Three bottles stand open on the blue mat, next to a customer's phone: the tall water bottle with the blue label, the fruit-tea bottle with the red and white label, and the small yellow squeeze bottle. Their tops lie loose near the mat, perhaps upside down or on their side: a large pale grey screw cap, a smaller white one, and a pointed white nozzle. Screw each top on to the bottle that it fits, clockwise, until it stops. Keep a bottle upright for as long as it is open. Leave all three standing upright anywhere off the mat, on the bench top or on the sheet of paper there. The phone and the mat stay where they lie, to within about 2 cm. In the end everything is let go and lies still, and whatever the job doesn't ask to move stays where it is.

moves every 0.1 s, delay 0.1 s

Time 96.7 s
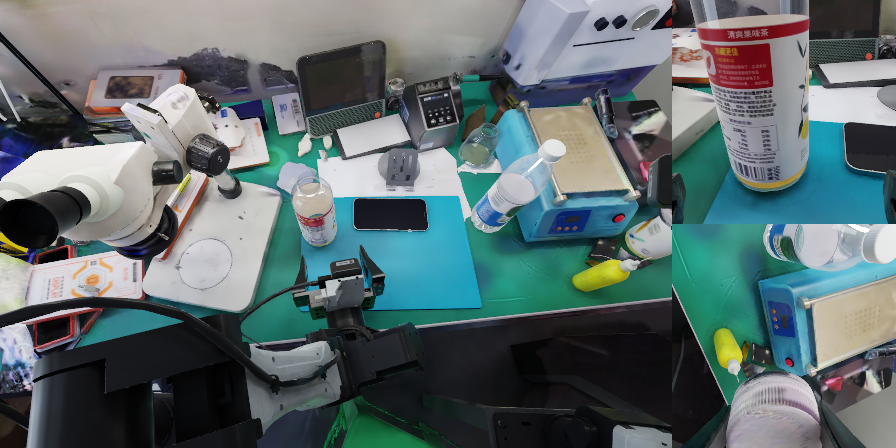C565 R583578289504593537509463592040 L490634297482511598598500518098

R500496499 L490496501503496503500
R501496499 L488497507503496503500
R501496499 L488497513503496503500
R501496499 L486498519503496503500
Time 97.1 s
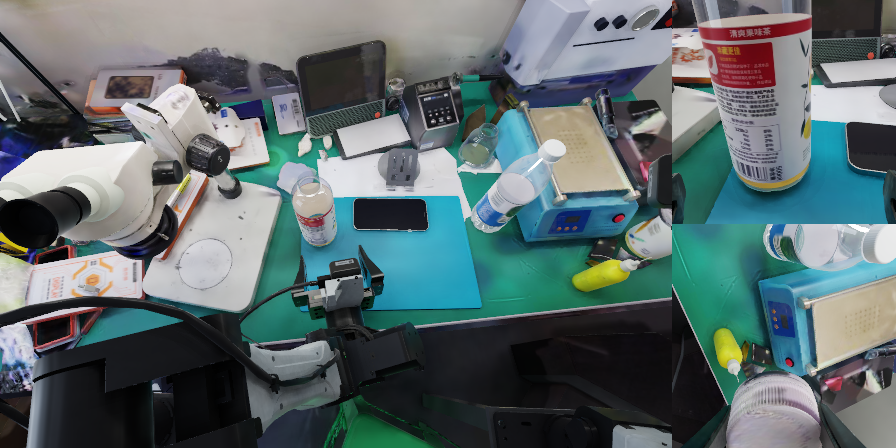C565 R583578289504593537509463592040 L489634298482511598598501519098

R501496499 L487500523502497503500
R501496499 L490499527
R501496499 L493497528
R501496499 L494496526
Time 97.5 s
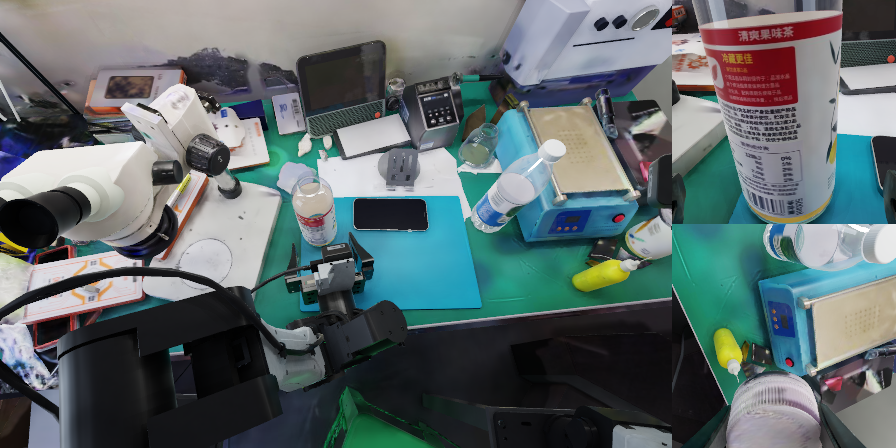C565 R583578289504593537509463592040 L485635305478509597598503522098

R501496499 L496496518
R500496499 L496497514
R500497500 L495499512
L494500512
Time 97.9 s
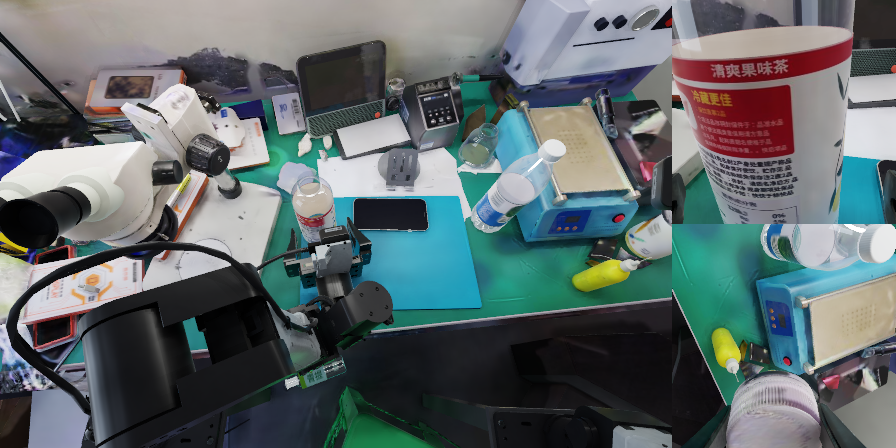C565 R583577289504592539509461591040 L485634311479509597598502521098

R501500502 L493501512
R502500502 L494501511
R501500502 L494501510
R501500501 L494501510
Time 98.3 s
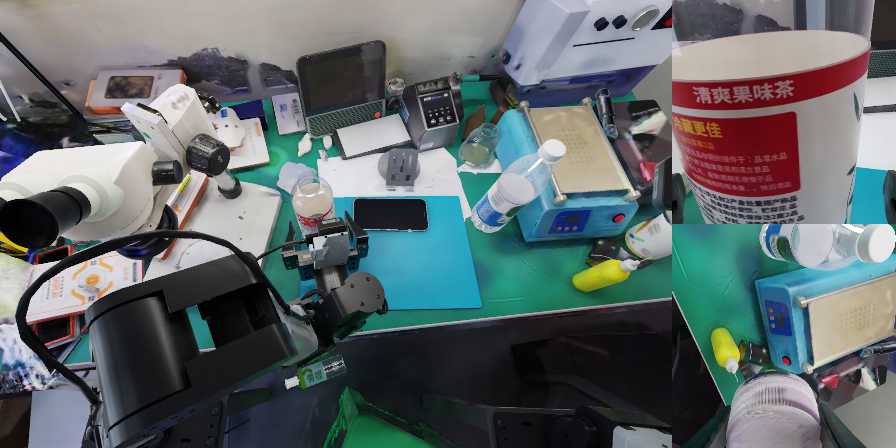C565 R583577289504592539509460591040 L484635314479509597598503521098

L495500509
L496500506
L497500504
L498500503
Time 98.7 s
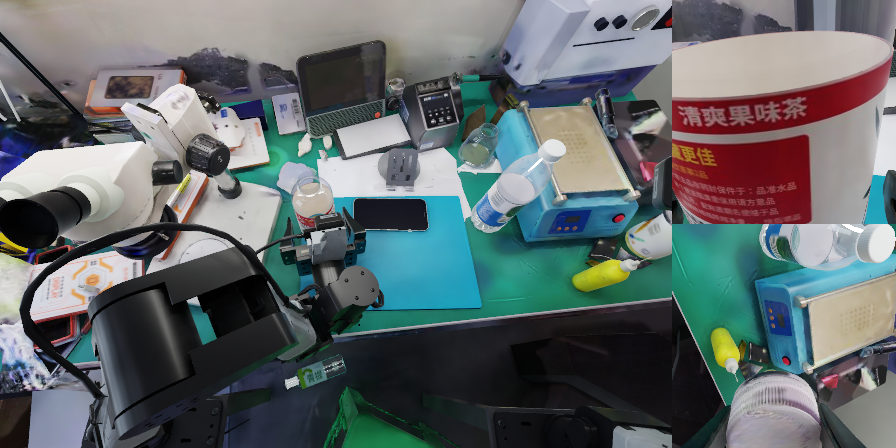C565 R583577289504592539509460591040 L483635316479509597598503521098

L497500503
L497500503
L497500502
L497500502
L497500502
L497500502
L497500502
L497500502
L497500502
L498500501
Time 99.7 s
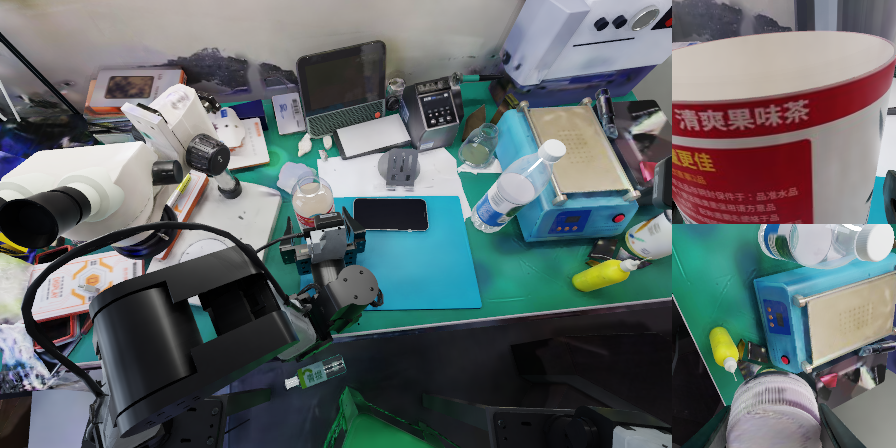C565 R583577289505592540509460591040 L483635316479509597598503521098

hold
hold
hold
L500500500501500500460
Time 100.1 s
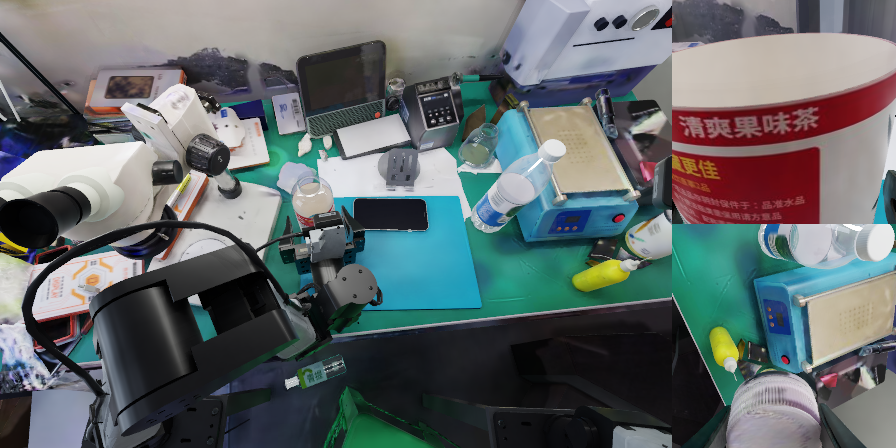C565 R583577289505592540509460591040 L483635317479508597598503521098

L500500500501500500460
L500500500500500500460
L499500500500500500460
L499500500500500500460
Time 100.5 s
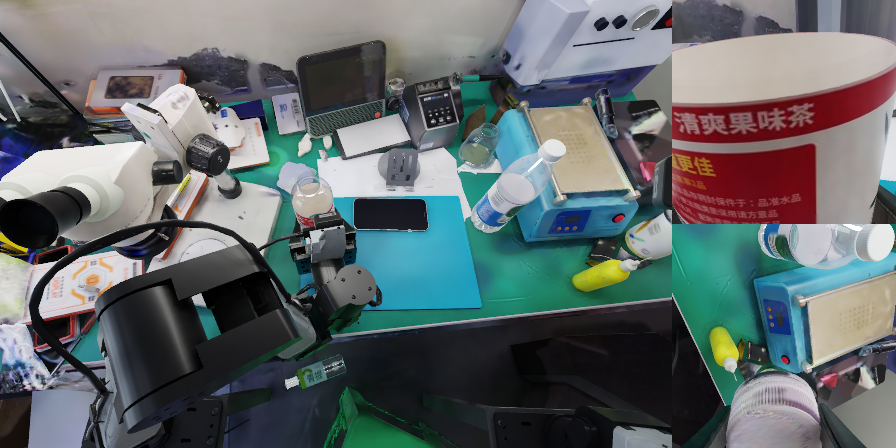C565 R583577289505592540509460591040 L483635317479508597598503521065

L499500500500500500460
L501485500
L502470500
L502469500
L511462496501504499490
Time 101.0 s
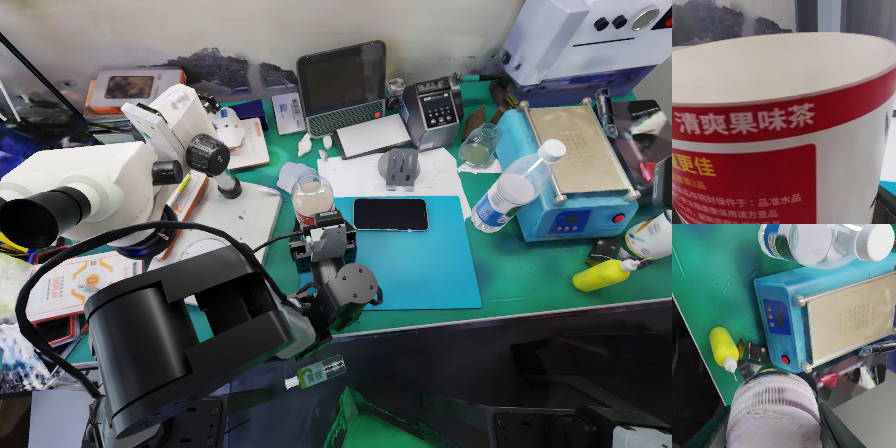C565 R583577289505592540509460591040 L483632317479508597598504521065

L520463492500508500490
L523468490500509501490
L533474485500512500490
L540481481500514499490
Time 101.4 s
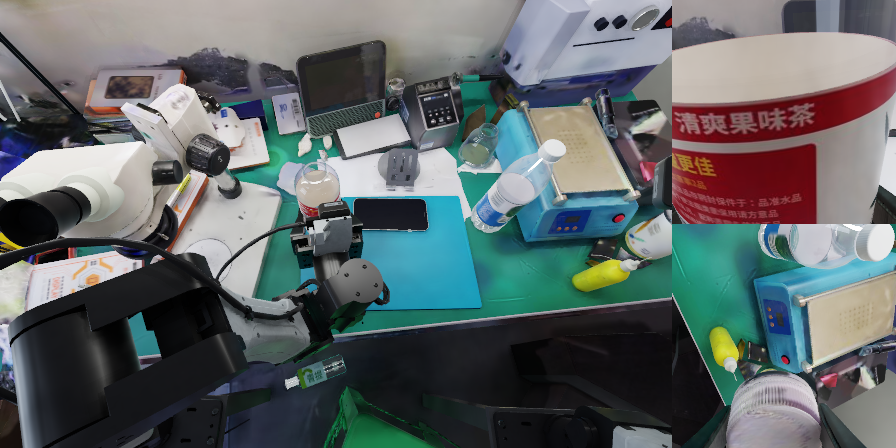C565 R583577289505592540509460591040 L487624315483508598599504516065

L541487480500515499490
L543487478500516499490
L543487478500516498490
L542488478500516498490
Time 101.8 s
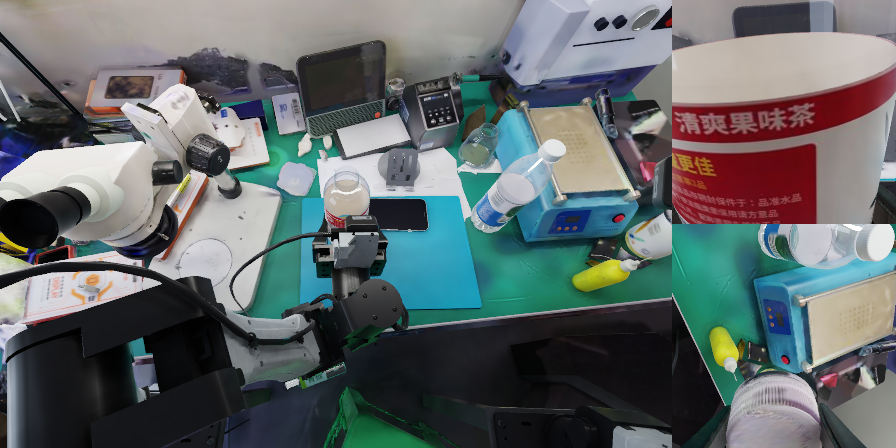C565 R583577289505592540509460591040 L498622309498509600600505502065

L544489479500516498490
L545491480500517498490
L544493481500516499490
L547496483500517499490
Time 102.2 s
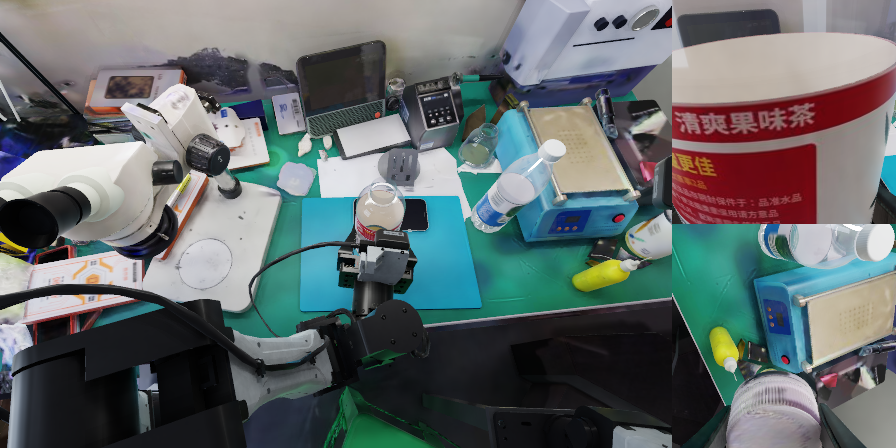C565 R583577289505592540509460591040 L510620303514509599599503486065

L549496486500518499490
L548495488501518499490
L550494488501519498490
L552493486501520498490
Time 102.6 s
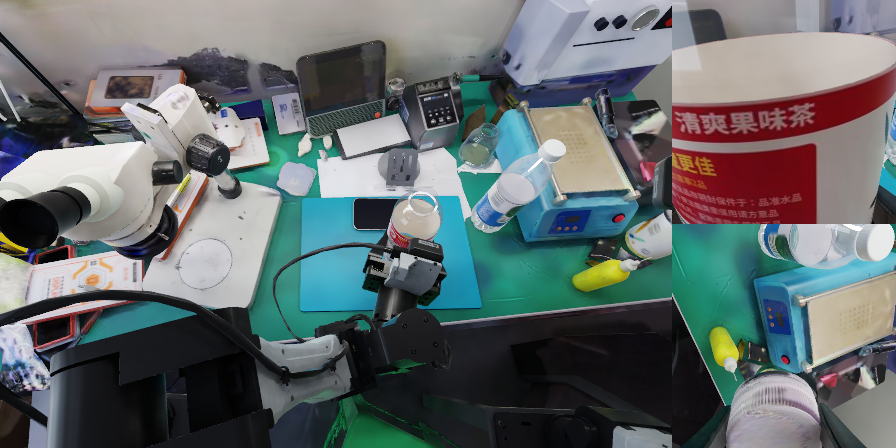C565 R583577289505592540509460591040 L523622300528510595596505471065

L551492486500519498490
L552491485500520497490
L553493484500521498490
L550496484500520499490
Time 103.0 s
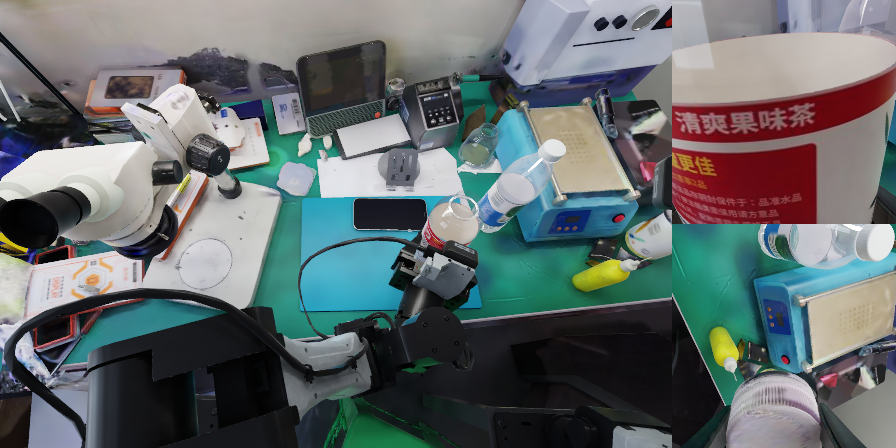C565 R583577289505592540509460591040 L536621298544509589590503456065

L551498484500521500490
L553497483500522499490
L551496484500521499490
L551495485500521499490
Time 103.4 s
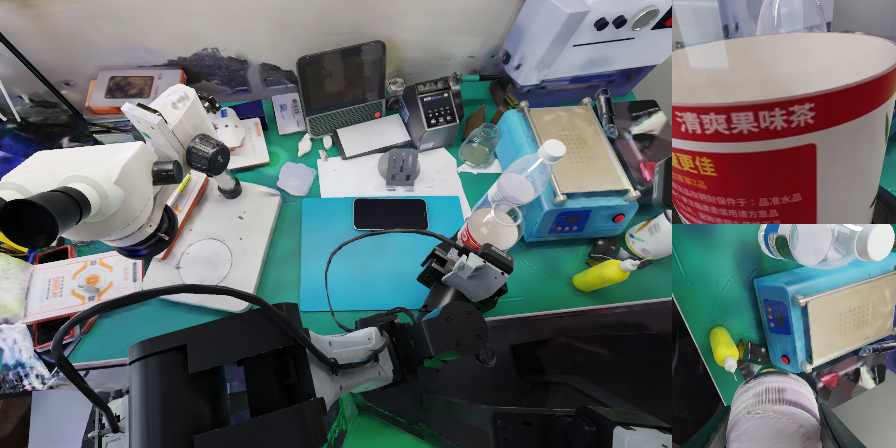C565 R583577289505592540509460591040 L550622295559510580580503440065

L552495485500521499490
L549495486500520499490
L549496488500520499490
L549496490500521500490
